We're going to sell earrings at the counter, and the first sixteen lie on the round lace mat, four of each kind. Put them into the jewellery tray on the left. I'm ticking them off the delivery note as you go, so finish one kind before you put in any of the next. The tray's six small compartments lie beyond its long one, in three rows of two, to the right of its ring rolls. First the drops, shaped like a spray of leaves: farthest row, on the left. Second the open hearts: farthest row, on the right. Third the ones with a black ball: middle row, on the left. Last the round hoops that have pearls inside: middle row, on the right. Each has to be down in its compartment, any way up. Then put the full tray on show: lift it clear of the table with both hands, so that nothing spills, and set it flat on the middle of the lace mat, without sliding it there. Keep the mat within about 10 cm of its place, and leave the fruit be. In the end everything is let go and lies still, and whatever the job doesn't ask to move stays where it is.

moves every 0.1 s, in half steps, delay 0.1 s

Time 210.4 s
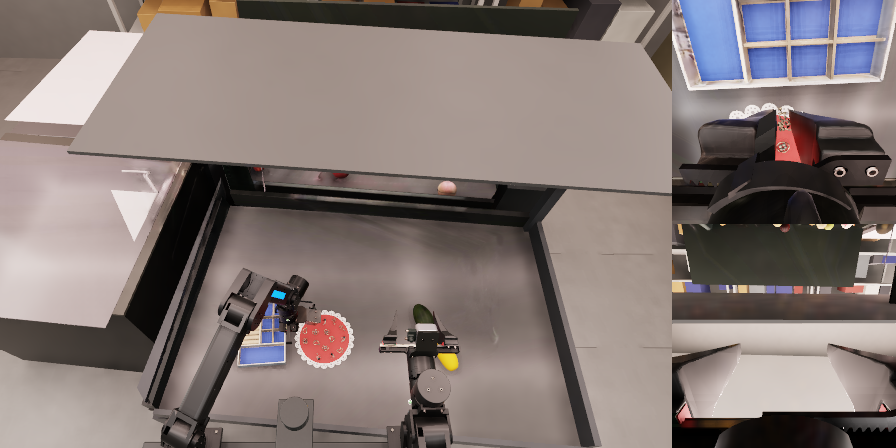C555 R549713337501505600400502501084 L464822370502600502498498600013

L396512580494506501500
L420528558494506501500
L442546534494504501500
L475554504493506500500
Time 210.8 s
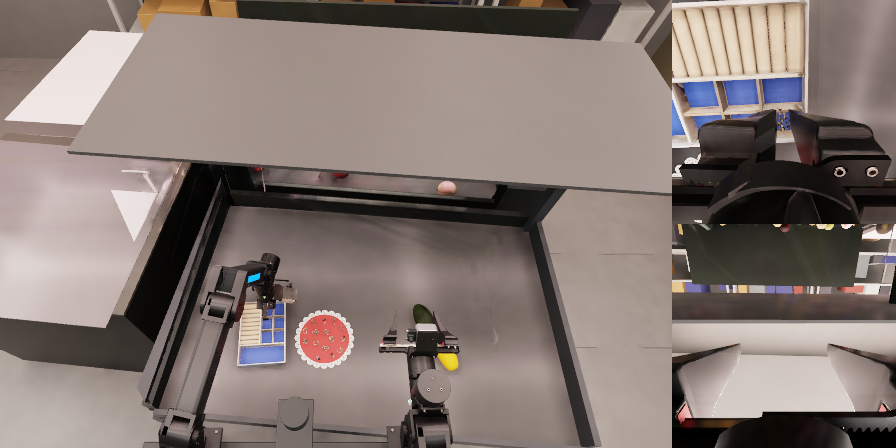C555 R549713337501505600400502501084 L446824387501600503498497600013

L493550490493504500500
L501530488
L503516490
L502508491
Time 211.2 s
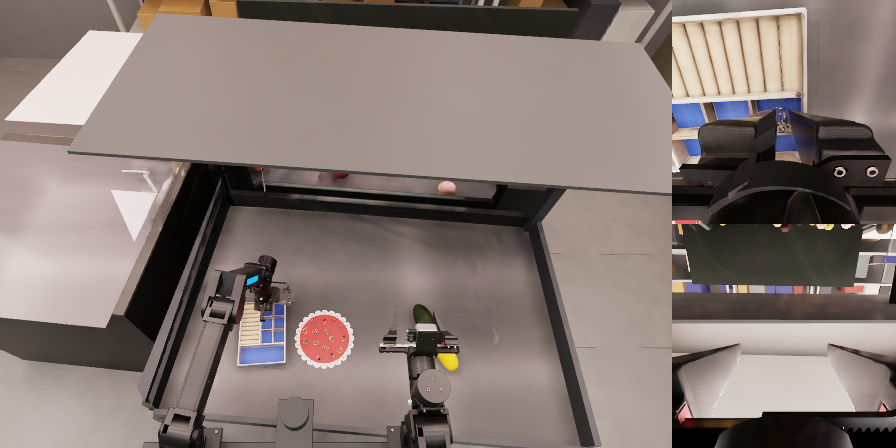C555 R549713337501505600400502501084 L444830388501600501499499600013

L502510491
L502510491
L503508492
L502506494
hold
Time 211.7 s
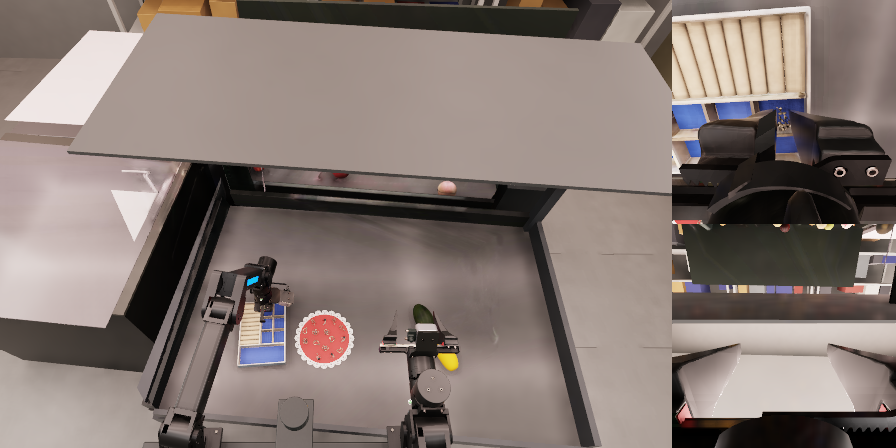C555 R549713337501505600400502501084 L444831387501600500499500600013

hold
hold
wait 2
L500498500500500500514
L500498500500500500506
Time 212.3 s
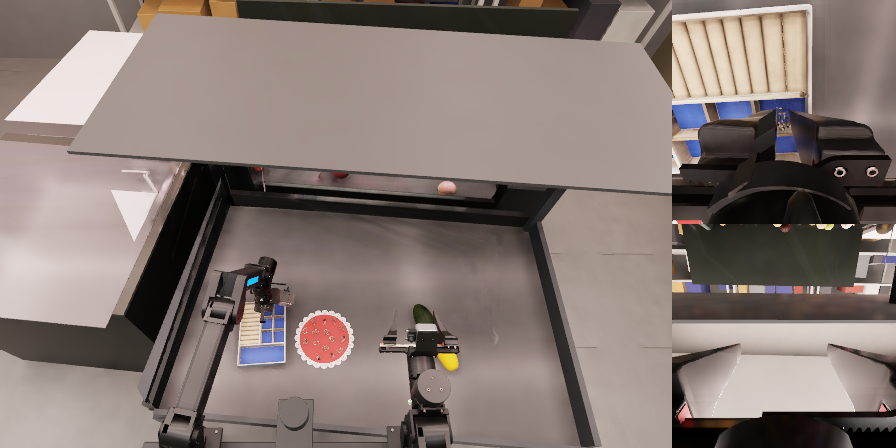C555 R549713337501505600400502501084 L444831387501600500500500600015

L503476500
L506452499
L541450495503478500500
L575460493507454500500
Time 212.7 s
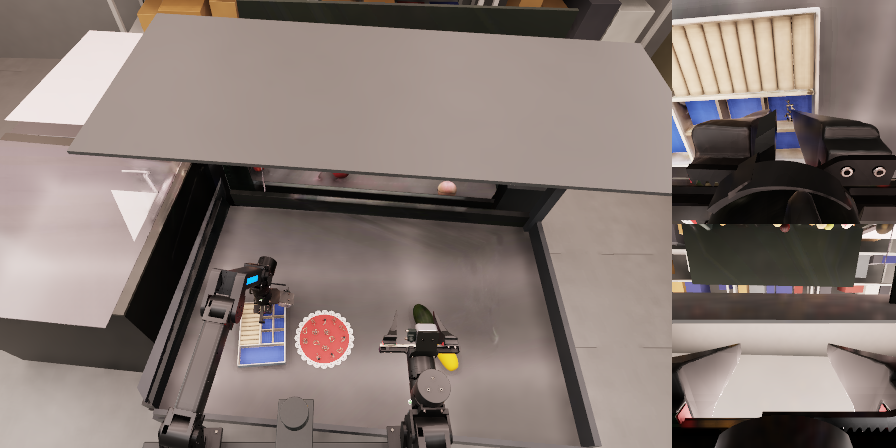C555 R549713337501505600400502501084 L445827385501600498498502600019

L586482481507430500513
L575490483508412499513
L559490494511402498507
L553488502513398500500
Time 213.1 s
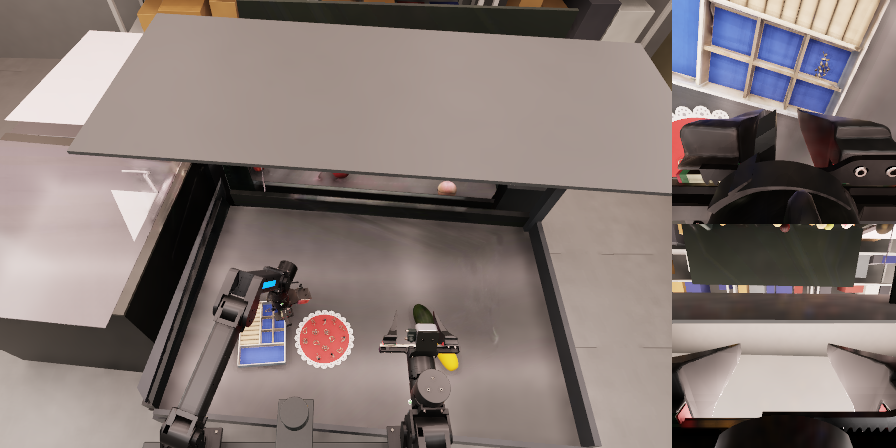C555 R549713337501505600400502501084 L460825379501600501457499590031

L554488500514398498500
L557488497512400497500
L558490498514400495500
L560490500514400495500
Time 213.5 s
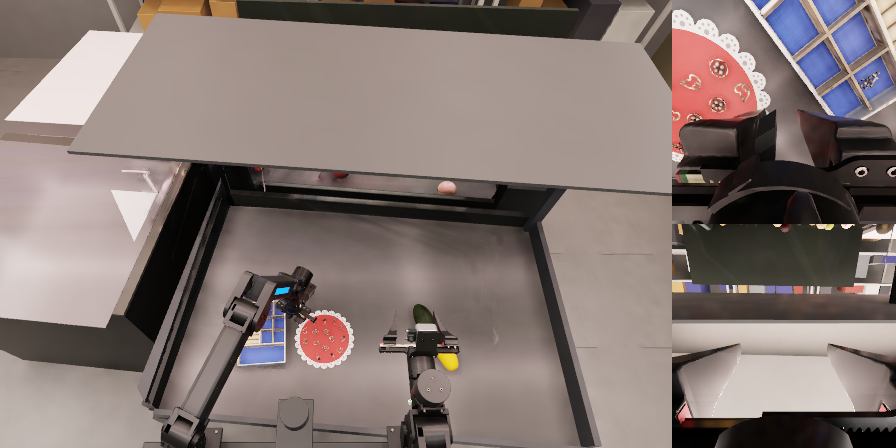C555 R549713337501505600400502501084 L472825376499600506413496549031

L561502498512408494500
L558514498512416494500
L536524499510446497500
L517524500506472502500
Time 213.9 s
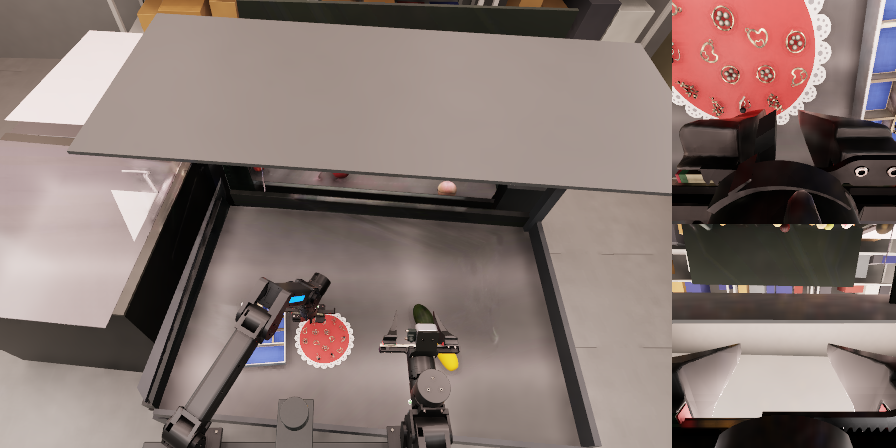C555 R549713337501505600400502501084 L484827374499599511400499500031

L503510512508488503500
L497500515506494505500
L497496515506496505500
L494496511505498504500
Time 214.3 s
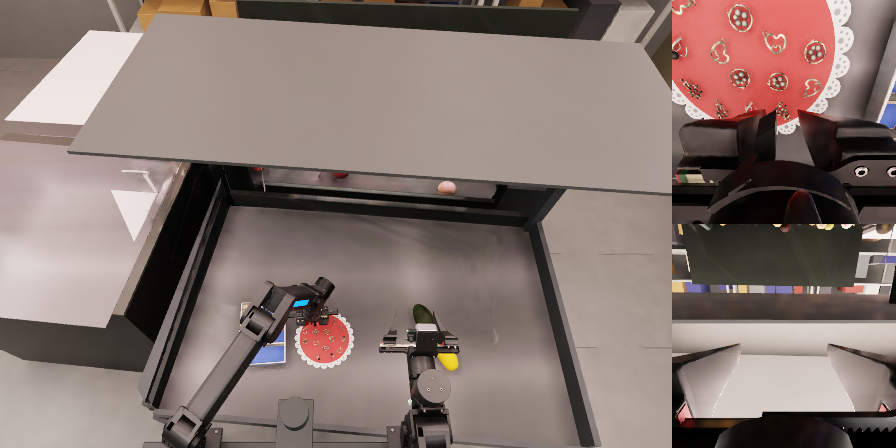C555 R549713337501505600400502501084 L486829373499599511400499492031

L493498510505498504500
L494498508505498504500
L494498508
L496498505
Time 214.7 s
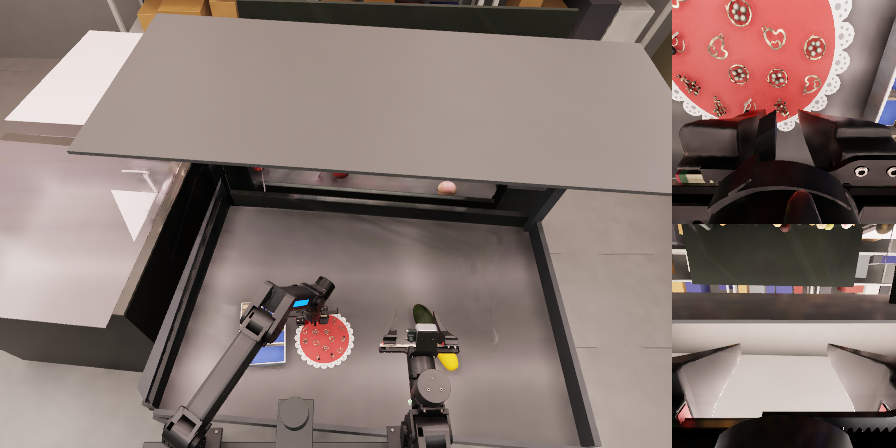C555 R549713337501505600400502501084 L486829374497599513400498491031

hold
hold
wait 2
L500512500
L502526501
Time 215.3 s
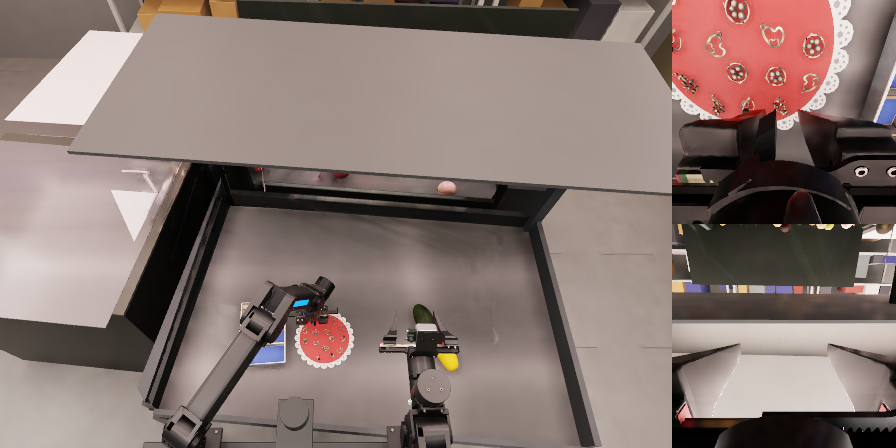C555 R549713337501505600400502501084 L486829375497599513400498491031

L500532500
L497530498
L500522500
L502518501
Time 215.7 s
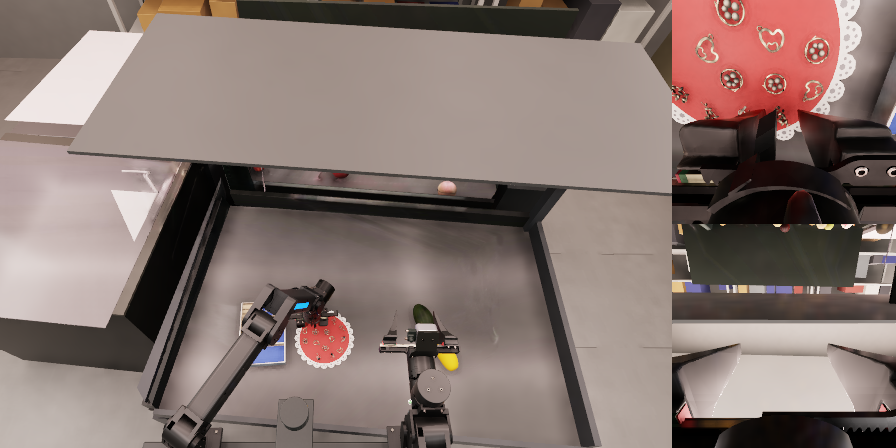C555 R549713337501505600400502501084 L486834374497599513400498491031

L502512501500500500477
L500506500500500500477
L497506498499500502488
L498506496499500502495
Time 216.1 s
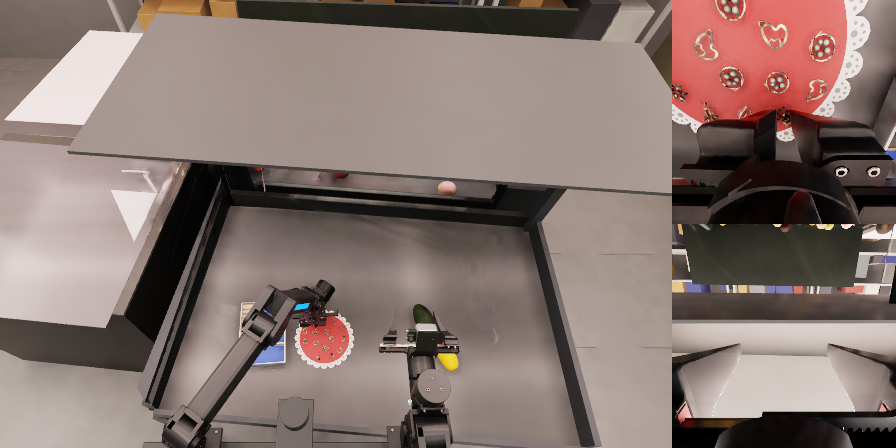C555 R549713337501505600400502501084 L486835375497599514400499491014

L498506496499500502495
L495506496499500502495
L497494498
L498484496
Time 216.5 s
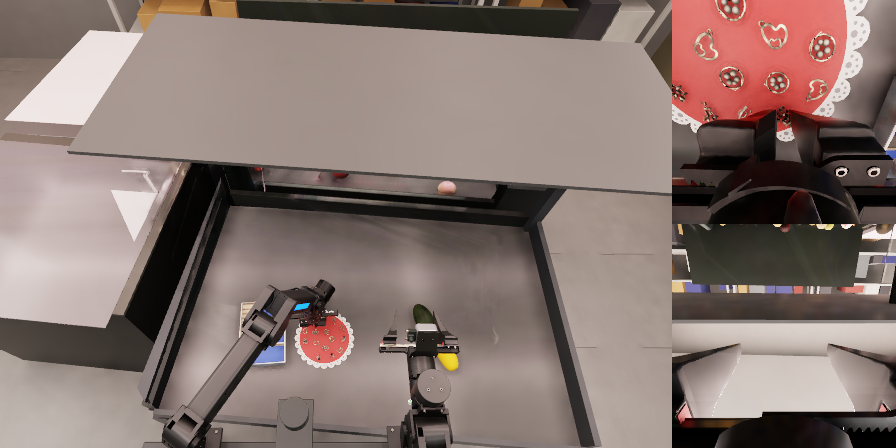C555 R549713337501505600400502501084 L486835375497599514400498491014

L498466496
L502450501
L507458510
L508476509
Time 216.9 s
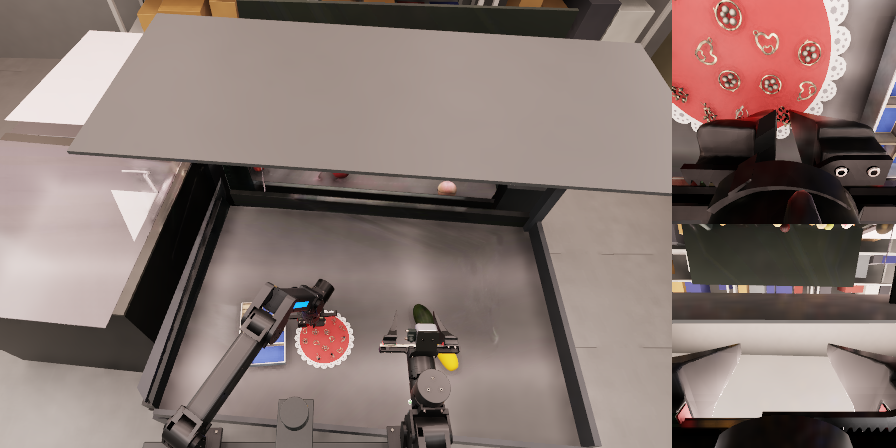C555 R549713337501505600400502501084 L485831374496599513400497491014

L504492501
L503492502
L505492504
L505492504
L505492504
L505492504
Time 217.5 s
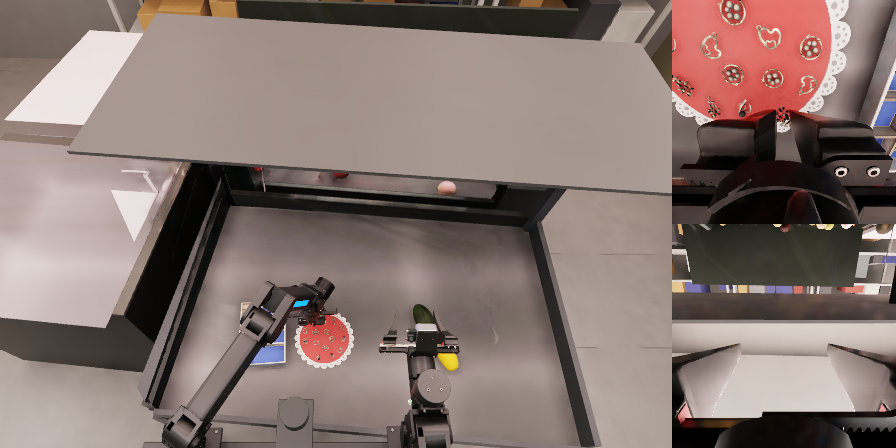C555 R549713337501505600400502501084 L485830374496599513400497491014

L503494502
hold
hold
hold
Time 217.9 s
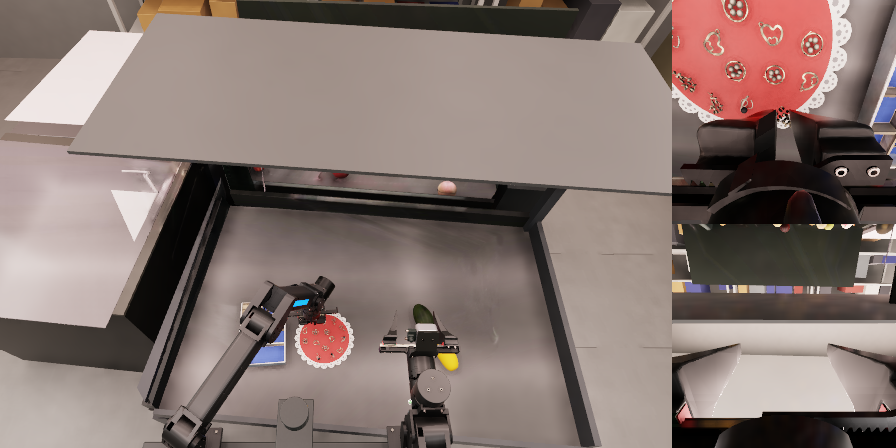C555 R549713337501505600400502501084 L485829375496599513400497491014

hold
L482482504
L464464508
L415468524
L375484535
L349498535
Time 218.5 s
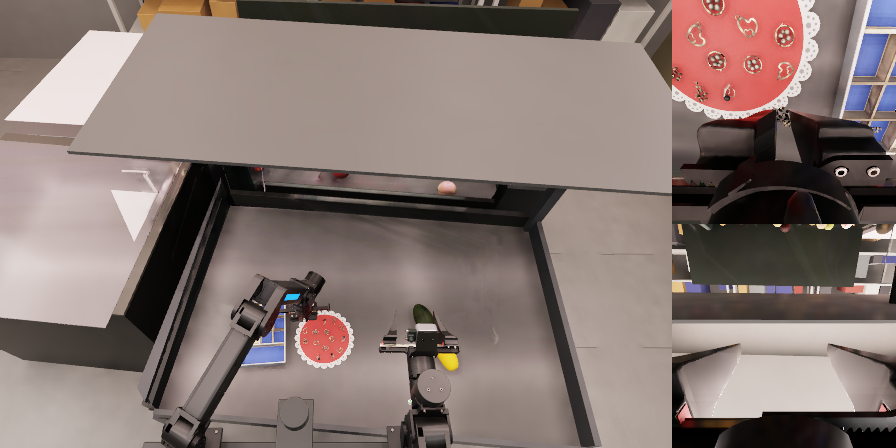C555 R549713337501505600400502501084 L475824376497599513400498490014

L349502533
L387514528501506498490
L419530522501506498490
L464542508501506498504
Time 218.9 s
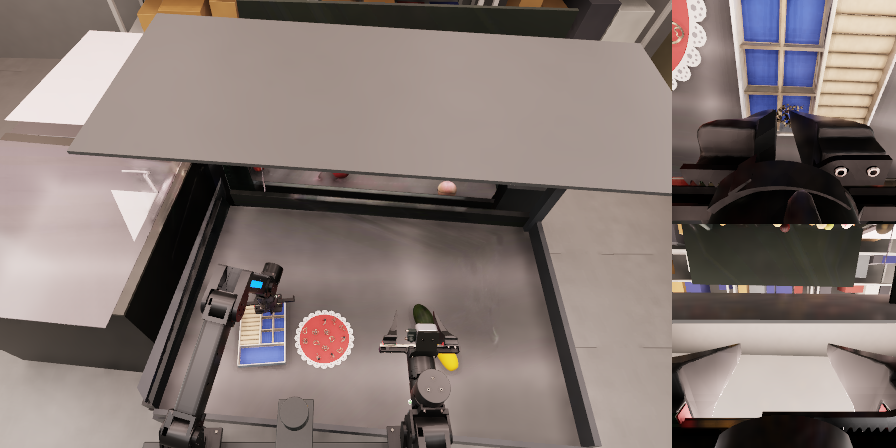C555 R549713337501505600400502501084 L448825383496599513401498489014

L488548496
L502530497
L503514500
L502506501
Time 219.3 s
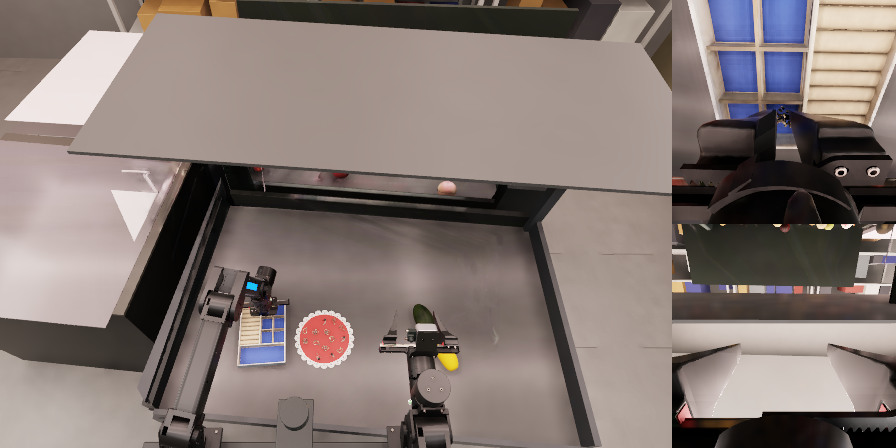C555 R549713337501505600400502501084 L445831382497599513400498490014

L502506501
L501506498
L500506497498502499490
L501506496498502499504
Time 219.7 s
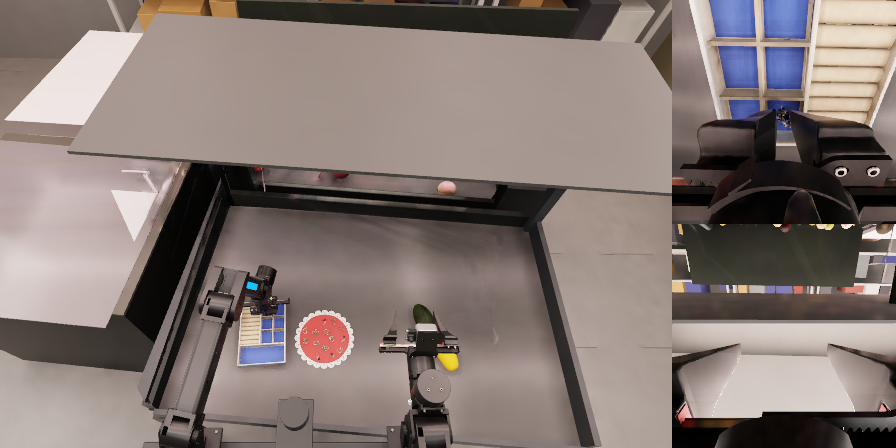C555 R549713337501505600400502501084 L445831383497599514400499491014

L500504497
hold
L499500502500500500490
L500500500500500500504
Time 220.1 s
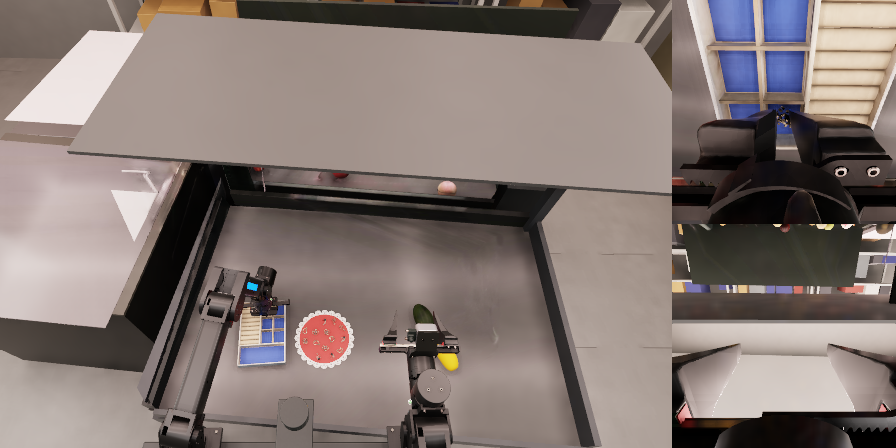C555 R549713337501505600400502501084 L446831383498599513400499492014

hold
hold
hold
L500500500500500500514
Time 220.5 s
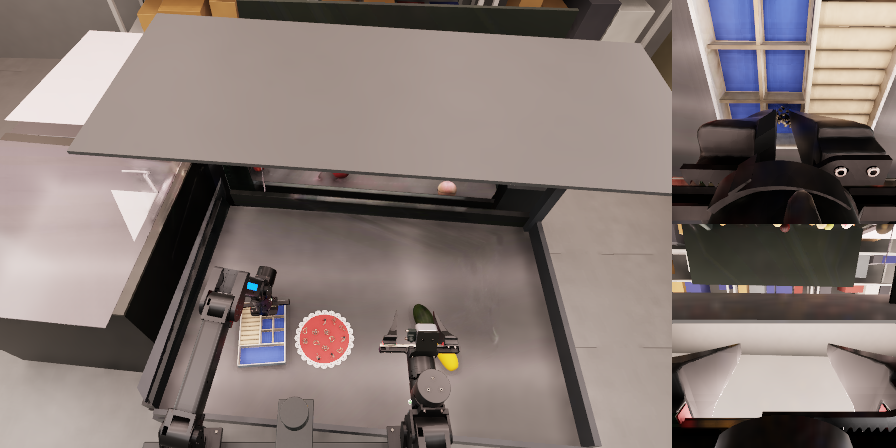C555 R549713337501505600400502501084 L446831383498599513400499492014

L500498500500500500506
L503476500
L504454498
L547450500503504500500
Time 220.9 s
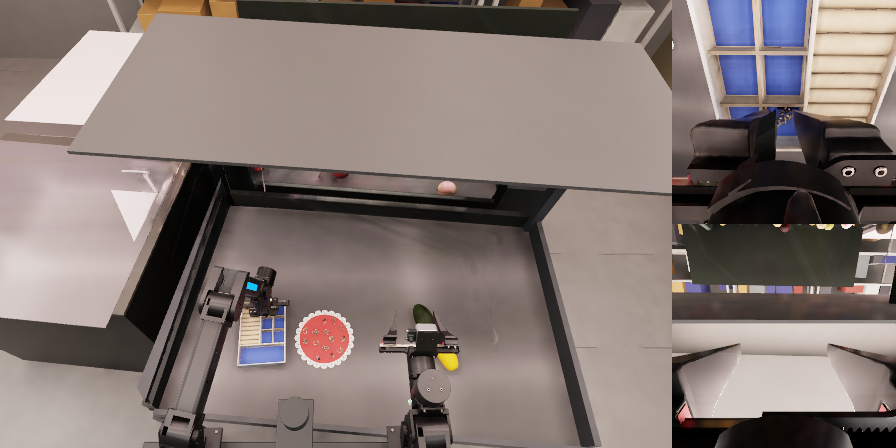C555 R549713337501505600400502501084 L445830381498599512400499492020

L590462499506508499500
L628482485507526498512
L636490481508538496512
L636492488514550495507
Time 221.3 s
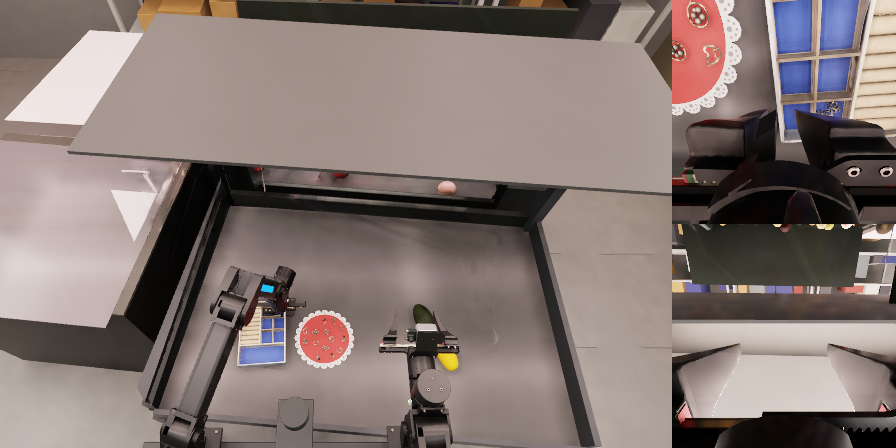C555 R549713337501505600400502501084 L463825379500599515400500504028

L638494492519556494500
L633498489518552496500
L627500487517548497500
L599510491514534498500
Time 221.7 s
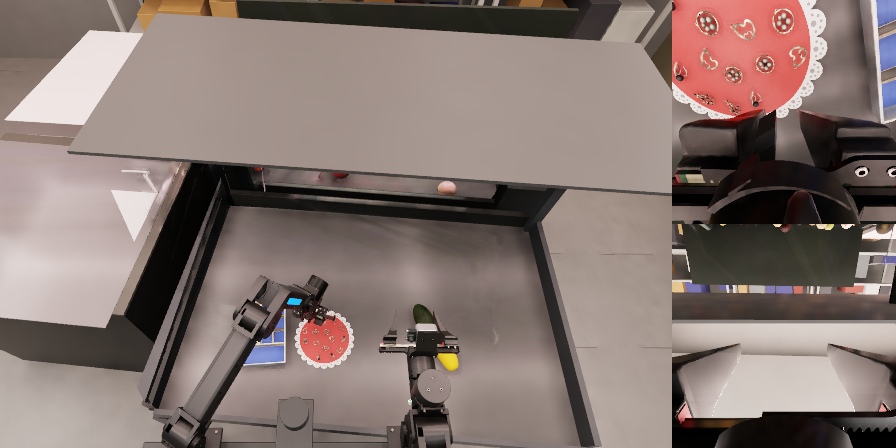C555 R549713337501505600400502501084 L489824376510597523407501537031

L575520496510522500500
L542524501506510502500
L522524501
L509512502
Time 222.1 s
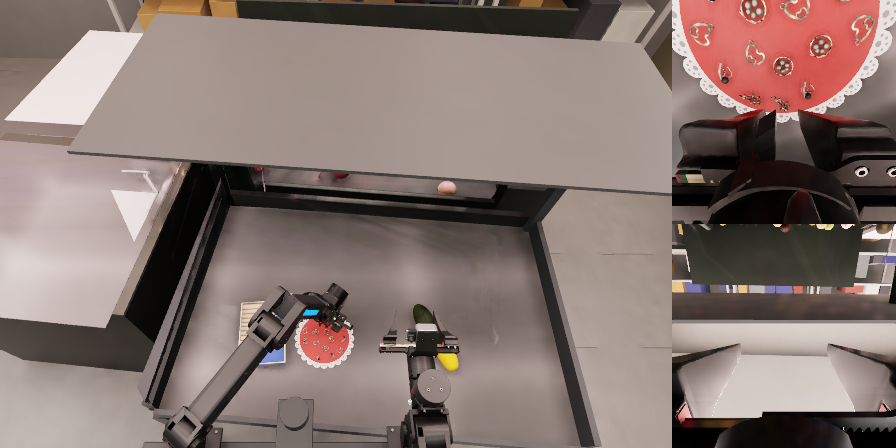C555 R549713337501505600400502501084 L502828375514595526414499550031

L500504503
L502498504
L502498504
L502498504
L502498504
hold
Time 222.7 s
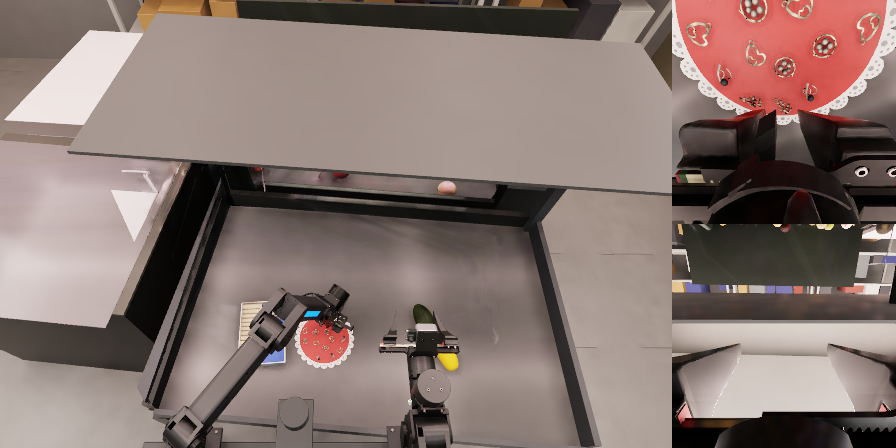C555 R549713337501505600400502501084 L503829375514595527414499550031

hold
hold
L500514500
L500528500
L498532499
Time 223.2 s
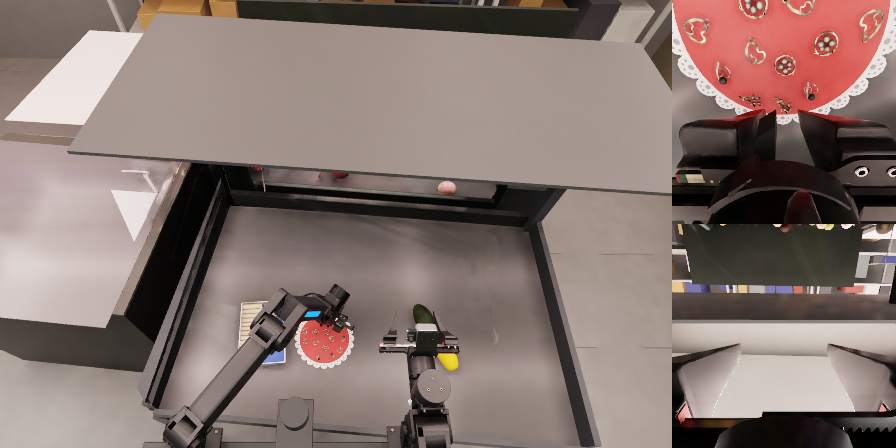C555 R549713337501505600400502501084 L503831375514595527413498550031

L500526500
L502518504
L502514504
L500508503501500498477
